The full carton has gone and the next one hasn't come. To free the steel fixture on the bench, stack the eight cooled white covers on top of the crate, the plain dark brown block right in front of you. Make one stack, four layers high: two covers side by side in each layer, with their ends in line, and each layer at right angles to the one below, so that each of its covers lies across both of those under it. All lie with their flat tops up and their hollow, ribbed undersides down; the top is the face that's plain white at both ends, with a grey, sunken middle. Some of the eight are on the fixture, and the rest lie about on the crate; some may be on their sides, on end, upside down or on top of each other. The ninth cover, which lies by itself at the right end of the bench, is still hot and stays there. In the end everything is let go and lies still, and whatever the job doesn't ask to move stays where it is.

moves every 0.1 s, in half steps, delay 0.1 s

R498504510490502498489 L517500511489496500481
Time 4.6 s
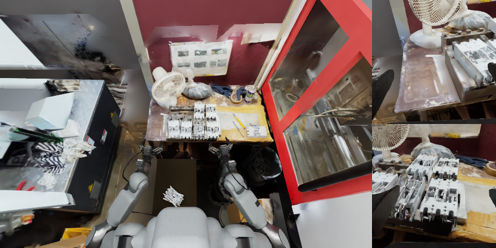C561 R546761373485523596599500516101e607777232 L444768375514528595599500485101e384779235

R496510520479506498489 L534502522477492499481
R490506535471508497492e526466620 L564490540467488498486e492458695
R487512544463510496500e565402661 L576488554457486500500e489406750
R495516552457512489500 L590490566447484505500e553402773
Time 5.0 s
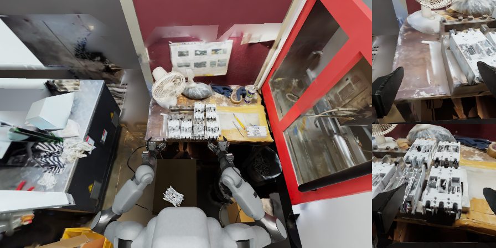C561 R544765377489542590599503511091e608775247 L452771379508547588600495493082e387776257

R491518555453514488500 L599490576437480507500e546294785
R493514551461512491500e493402642 L597488571442482505500e529218742
R497512546469510492500 L560490565448480512500e544226683
R503514531477508493500 L527486558461478512500e554292620
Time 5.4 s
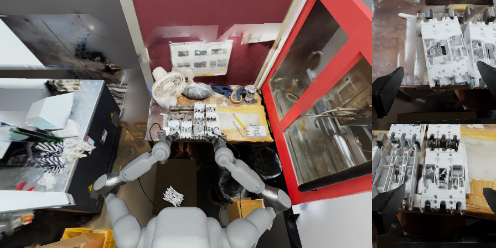C561 R542770386499568573600500502090e612754278 L472773387504576565600493502082e392749298

R497510523484504496500e490452546 L507480552477482510500e553372566
R502504512492502499500e502464522 L500490528491492505500
R506500507 L496498511
R504502501
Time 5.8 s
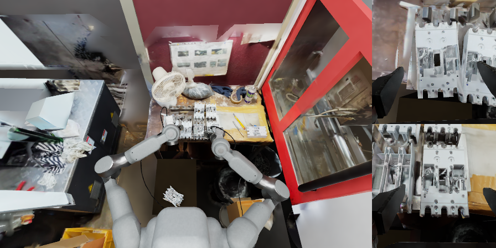C561 R542772389502575566600498499090e609747287 L475771395495585552599498512082e400725312

hold
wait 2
R503516508
R504530517
R507556526500500500500e509490495
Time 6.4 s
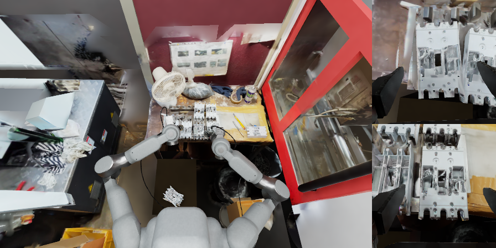C561 R542773391502575566600498499090e609747286 L475771395495585552599499512082e400725312

R504570534502498501500e510486496
R511566532
R509556527
R503540519e501482509
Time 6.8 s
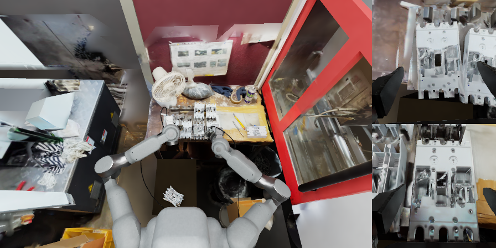C561 R543784397502574567600498500090e610746286 L475771395495585552599499512082e400724312

R500532511e506470511
R505510509499500497460
R505502504500500500460
R502498501500500500460
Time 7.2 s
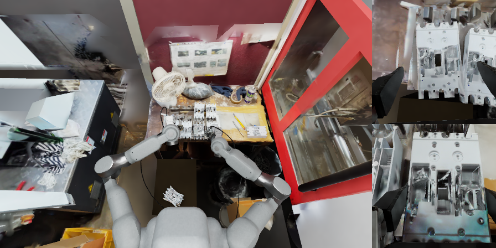C561 R543789400501575567600498500077e611743287 L475771395495585552599499512082e400724312

R500498500500500500460e508466507
R500478500500500500460e511454511
R503458499501500498460
R494428489
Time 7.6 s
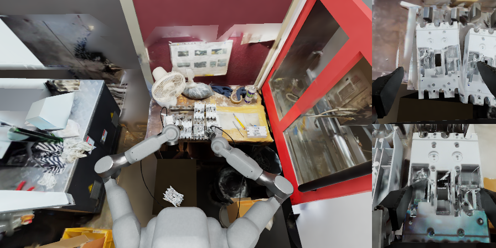C561 R543788399502575566600498500074e612738288 L475771395495585552599499512082e400724312

R485412479
R463422442e514448501
R449446407e517452496
R437474382
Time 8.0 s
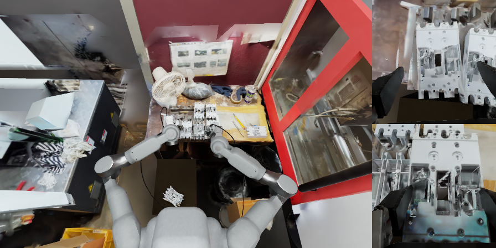C561 R540774391502575566600499498074e613732289 L475771395495585552599499512082e400724312

R434486379
R432494378
R430502378e489464523
R431540393e480452533
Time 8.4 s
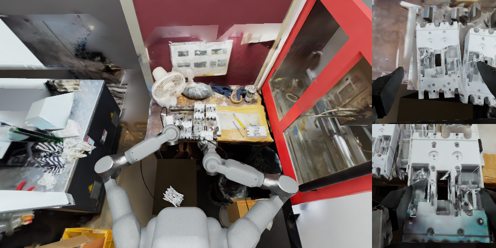C561 R528771368503574567600499498074e613730290 L475771395495585552599499512082e400724312

R438566413500496500490
R451604440
R460622460e460520536
R467638470e457530532
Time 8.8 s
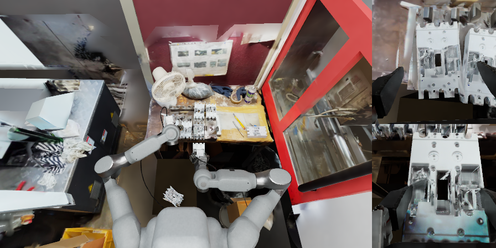C561 R515788353500574568600500499074e606729298 L475771395495585552599499512082e400724312

R471636476
R473636476
R474638474496502499490
R473638476
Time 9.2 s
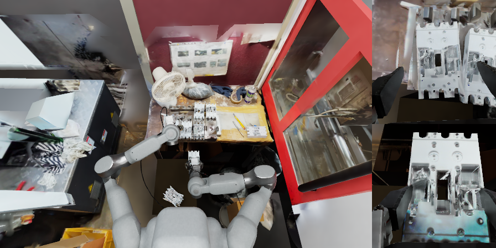C561 R507814349500574568600500499074e596740302 L475771395495585552599499512082e400724312

R472636478
R476630480
R477626482498502499490
R486606486
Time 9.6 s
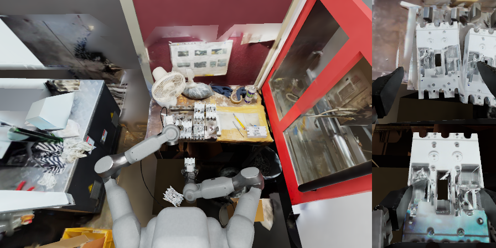C561 R501836346500574567600500499074e588752303 L475771395495585552599499512082e400724312

R495590491
R501562498
R506544500
R506522500
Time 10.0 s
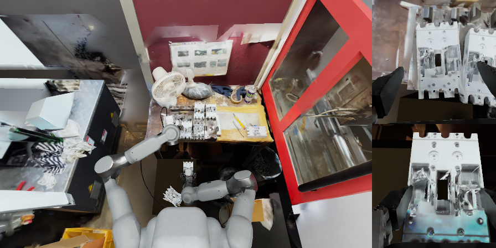C561 R499851344501575567600500499074e582760301 L475771395495585552599499512082e400724312

R504508500
hold
hold
hold
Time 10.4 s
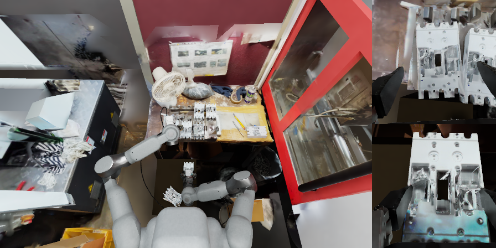C561 R499853344501575566600500498074e581761301 L475771395495585552599499512082e400724312

hold
hold
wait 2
R498512499 L500510504
R497522501 L499522508
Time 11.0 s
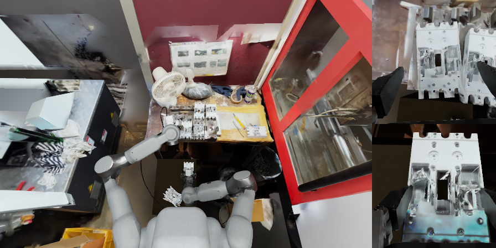C561 R499854345501574567600500499074e581761301 L475771395495585553599498512082e400724312

R498534499 L500542511e497484501
R499540497 L501556513e499478502
R501536496 L493558519
R503530497 L492560520
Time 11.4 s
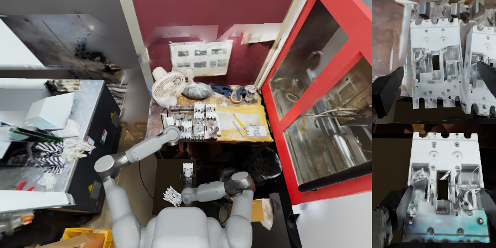C561 R498860344501574567600500499074e579764300 L475780399495585553599498512082e400723313

R503520499502500501506 L499556514
R501514498 L500550511e507494505
R501508498500500500514 L502532507e505482504
R501504498498500499511 L498518506
